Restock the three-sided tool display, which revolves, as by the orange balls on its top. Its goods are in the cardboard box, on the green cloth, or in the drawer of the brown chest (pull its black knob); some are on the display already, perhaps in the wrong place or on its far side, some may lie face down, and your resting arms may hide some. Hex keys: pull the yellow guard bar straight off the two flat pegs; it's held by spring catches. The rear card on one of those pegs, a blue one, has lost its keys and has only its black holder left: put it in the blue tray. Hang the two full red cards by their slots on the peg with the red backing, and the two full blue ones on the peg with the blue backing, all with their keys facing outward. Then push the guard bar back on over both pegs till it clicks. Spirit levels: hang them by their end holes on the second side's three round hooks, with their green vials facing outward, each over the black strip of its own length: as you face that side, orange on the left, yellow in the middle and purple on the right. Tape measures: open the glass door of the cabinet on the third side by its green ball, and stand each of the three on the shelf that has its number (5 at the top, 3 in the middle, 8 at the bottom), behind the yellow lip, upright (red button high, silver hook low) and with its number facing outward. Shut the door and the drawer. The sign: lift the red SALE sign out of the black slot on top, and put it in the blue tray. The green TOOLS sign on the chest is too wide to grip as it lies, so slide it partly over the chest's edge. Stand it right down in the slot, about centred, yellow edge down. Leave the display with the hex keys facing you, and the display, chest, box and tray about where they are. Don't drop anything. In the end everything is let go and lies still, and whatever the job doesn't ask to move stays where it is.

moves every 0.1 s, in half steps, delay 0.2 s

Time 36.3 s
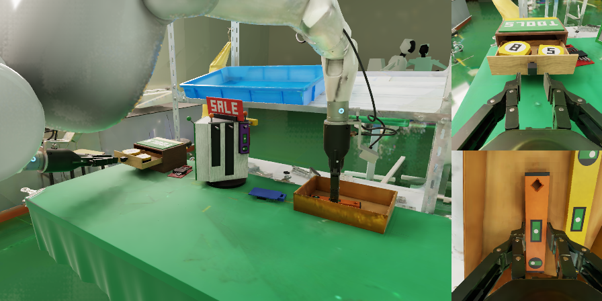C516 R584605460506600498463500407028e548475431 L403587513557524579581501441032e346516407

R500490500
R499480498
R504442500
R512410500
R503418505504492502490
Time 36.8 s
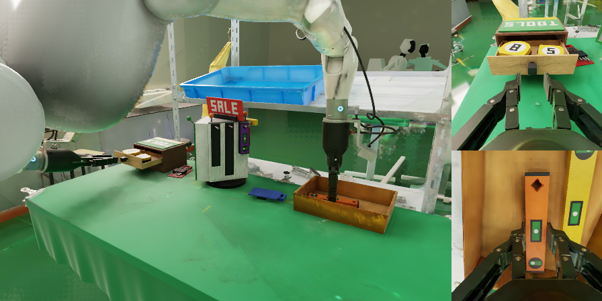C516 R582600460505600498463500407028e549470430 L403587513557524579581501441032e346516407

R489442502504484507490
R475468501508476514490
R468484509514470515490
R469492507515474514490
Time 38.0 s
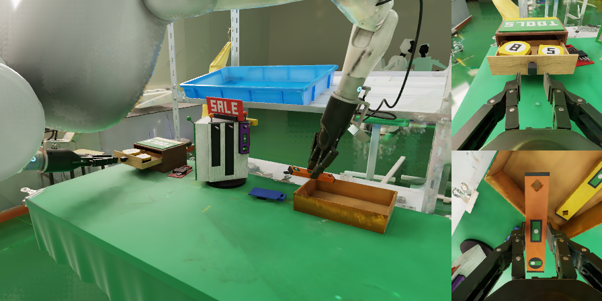C516 R564584465474594524518529406028e560463409 L403587513557524579581501441032e346516407

R467492508526476508490
R466492506526478505490
R467492508528478504490
R468492509530478503490
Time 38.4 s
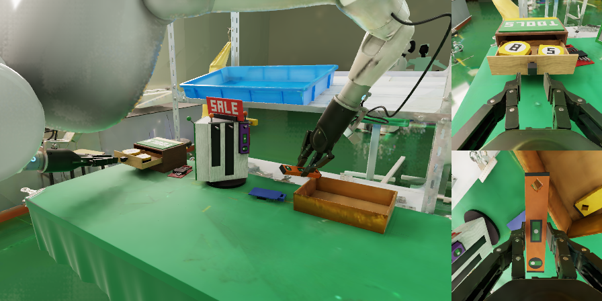C516 R557583467464587534533547418028e562468402 L403587513557524579581501441032e346516407

R467494508527480503490
R467492508529480502490
R467492508531480501490
R466492506532482500490
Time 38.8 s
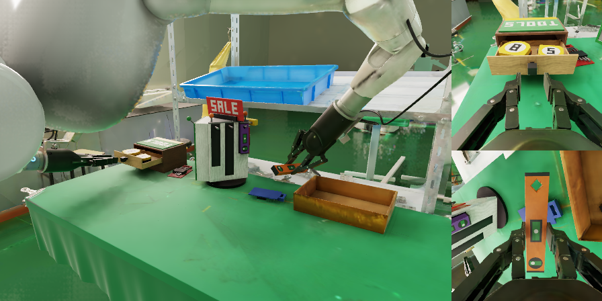C516 R549581470455577546546564438028e563473393 L403587513557524579581501441032e346516407

R466492506531484498490
R469494507531486498490
R468492509533486497490
R467492508532488495490
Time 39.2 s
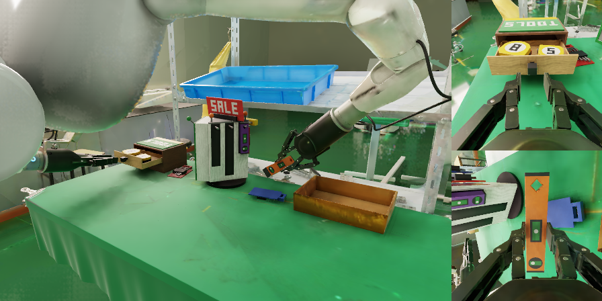C516 R542579471449565556554575462028e563480386 L403587513557524579581501441032e346516407

R466492506534488494490
R469494507534490491490
R469494507533490492490
R467492508533492490490
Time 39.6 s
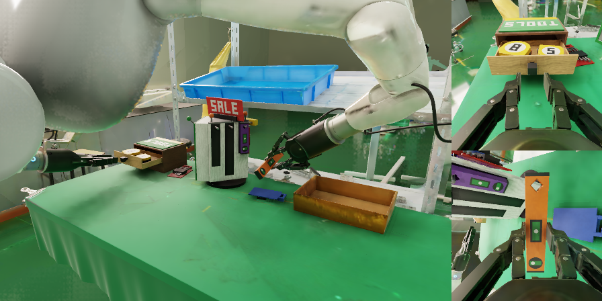C516 R534577473446552566561578489028e562488379 L403587513557524579581501441032e346516407

R464492510533494490490e482542469
R465492507533496490490
R467494508534496487490
R461492509532498488490
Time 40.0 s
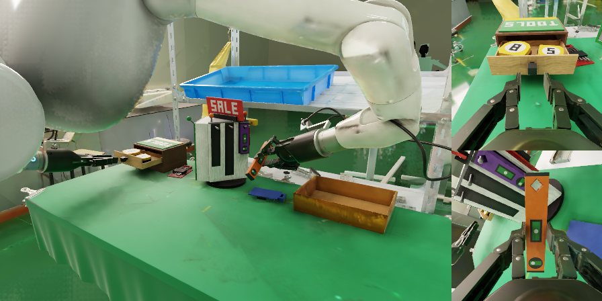C516 R527576475446539575569572512028e558496374 L403587513557524579581501441032e346516407

R461490509532498488490
R461494509531500486490
R460492512533502485490
R461492509532504484490
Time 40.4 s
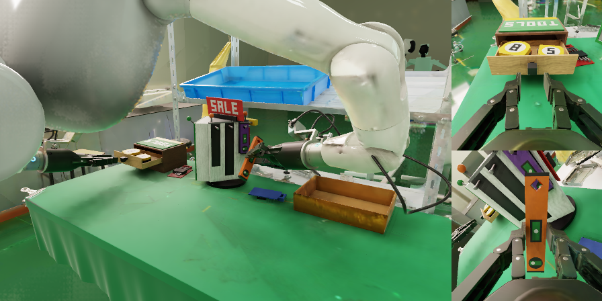C516 R520574477448525582576558530028e553505369 L403587513557524579581501441032e346516407

R461492509532506484490
R461492509529508483490
R459492510528508481490
R462490511528510481490
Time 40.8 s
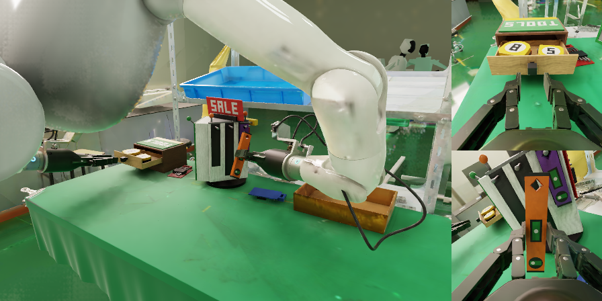C516 R512572479454511588584537539028e546514366 L403587513557524579581501441032e346516407

R459490510527512479490
R463492508524512481490
R467494508519512484490
R476494507515510486490
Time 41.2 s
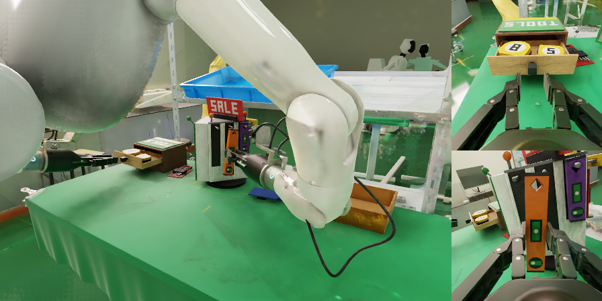C516 R504570481462500593592515537028e537523363 L403587513557524579581501441032e346516407

R482496508509506492490
R488496512506504494490
R488498512504502495490
R488500512504502495490
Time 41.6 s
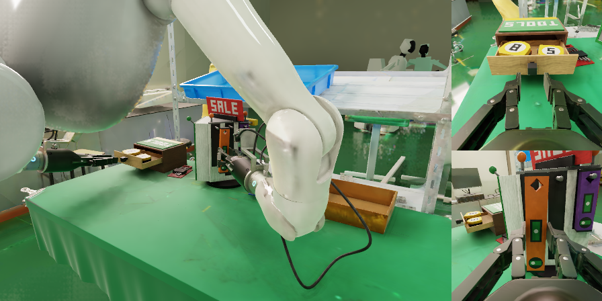C516 R501569483467496594594504533028e531528362 L403587513557524579581501441032e346516407

R488500512504504495490
R487500510504504495490
R490498506
R497500502
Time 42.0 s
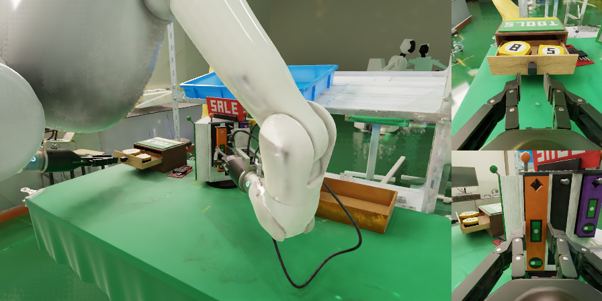C516 R499569485469494595595500531028e529529362 L403587513557524579581501441032e346516407

hold
hold
hold
hold
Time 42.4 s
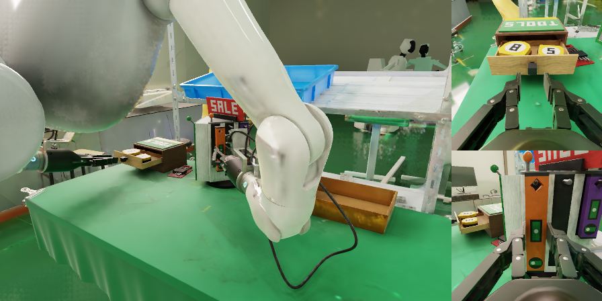C516 R499569485470494595595499530028e528530362 L403587513557524579581501441032e346516407

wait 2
R499498505
R497498511
R496498516
R495498519501500502490
R493498523
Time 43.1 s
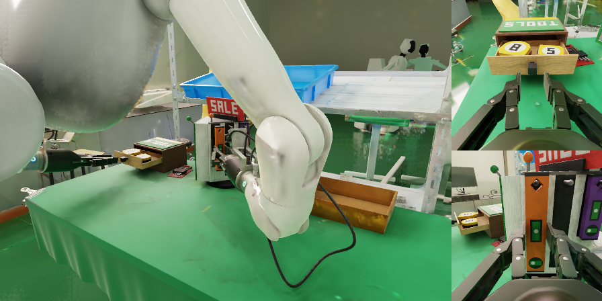C516 R498569487470494595595500530028e528530363 L403587513557524579581501441032e346516407

R493500523
R495500515
R494500513
R493500516
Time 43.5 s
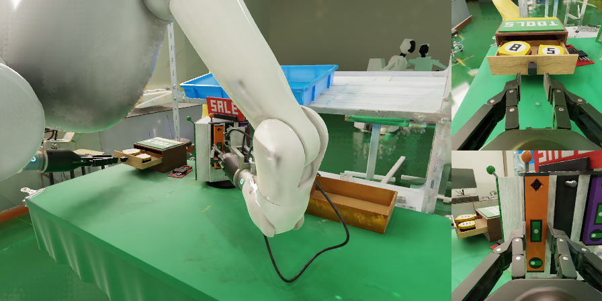C516 R497569490470493595595500530028e527531365 L403587513557524579581501441032e346516407

R493498516
R495500512
R495502512
R494506513
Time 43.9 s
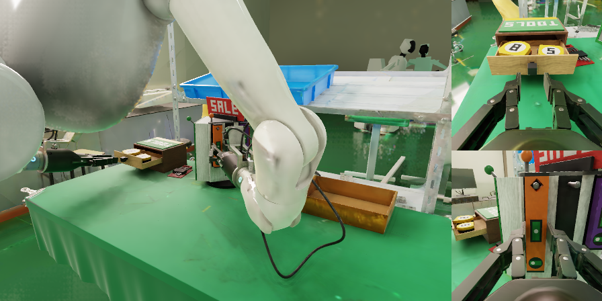C516 R496568493470493595595500530028e527532366 L403587513557524579581501441032e346516407

R496506509
R498504504
hold
hold
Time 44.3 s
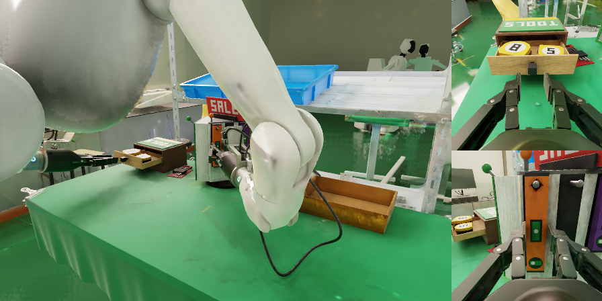C516 R496569495470493595595500530028e526533368 L403587513557524579581501441032e346516407

hold
R498500501500498500514
R498500501500500500511
R498500501500500500508
hold
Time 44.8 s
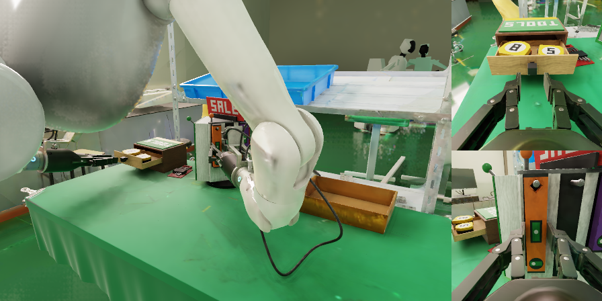C516 R495569495469493595595500531037e527533368 L403587513557524579581501441032e346516407

hold
hold
hold
hold
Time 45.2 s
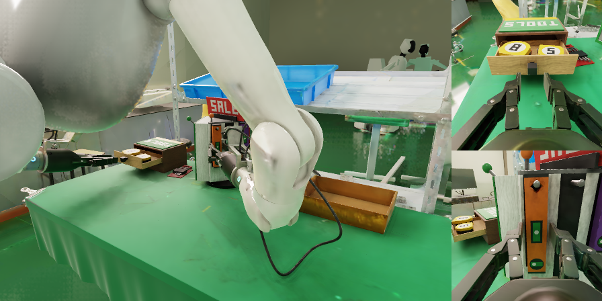C516 R495569495469493595595500531038e527532367 L403587513557524579581501441032e346516407

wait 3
R506500483
R511500463
R518504443
R523502436
R542510450491490489500
R560516465484480481500
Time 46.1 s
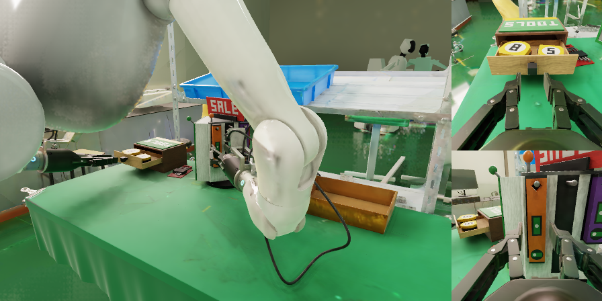C516 R498569485469493595595501531038e530529365 L403587513557524579581501441032e346516407

R573514474481478476500
R563518473479478475500
R563518473479480475500
R564516474477480476500
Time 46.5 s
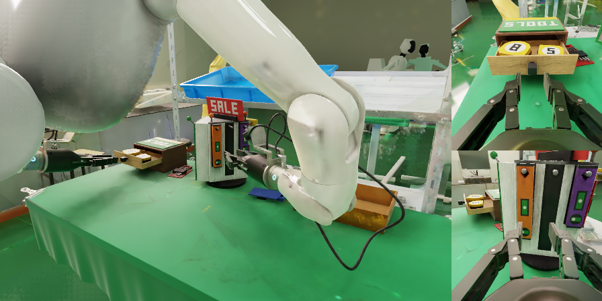C516 R510573479455510589589494546038e543517364 L403587513557524579581501441032e346516407

R563518473476482475500
R565518473478484474500
R559516475476484475500
R560514476476484475500
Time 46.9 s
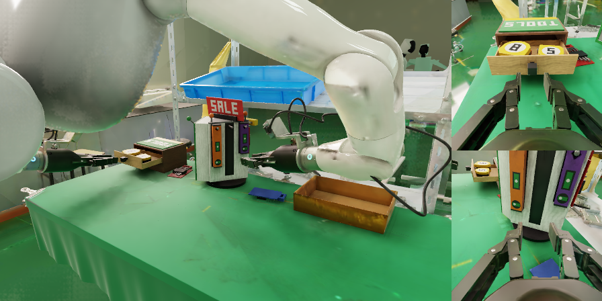C516 R522576474447533578580489559038e554502367 L403587513557524579581501441032e346516407

R562514475478484474500
R559516475478486474500
R557514474476486475500
R558514476476486475500
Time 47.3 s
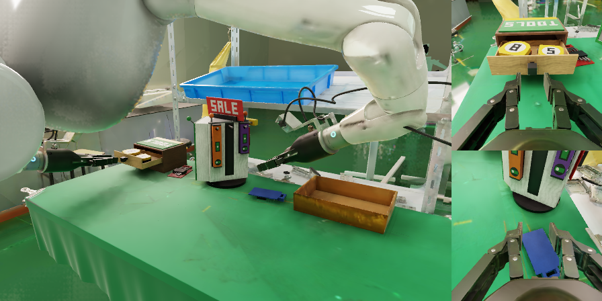C516 R534580469447555564571487570038e560490372 L403587513557524579581501441032e346516407

R557512478478486474500
R551514477478486474500
R550514478478486474500
R550514478478486474500
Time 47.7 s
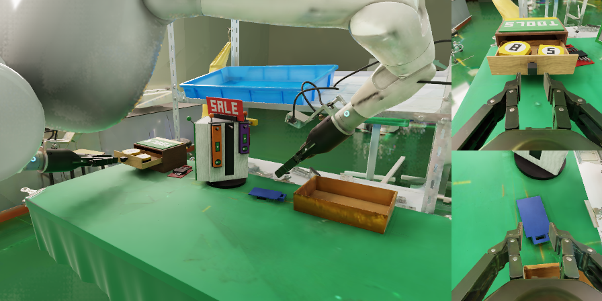C516 R546583463454575548562488578038e563481379 L403587513557524579581501441032e346516407

R550512478476486475500
R551512477476486475500e500480548
R552512479478486474500e499484547
R552514479478486474500
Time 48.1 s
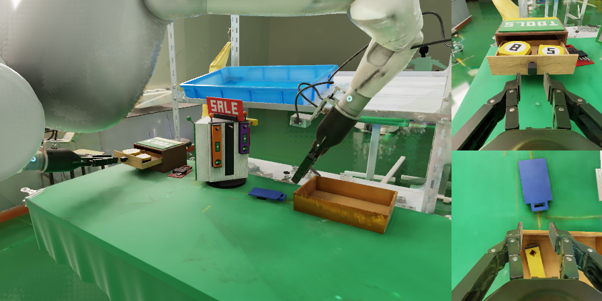C516 R558586458466589529553492585038e564474388 L403587513557524579581501441032e346516407

R551514480478486474500
R552512479477486472500
R548512479479488475500
R539510484482490481500
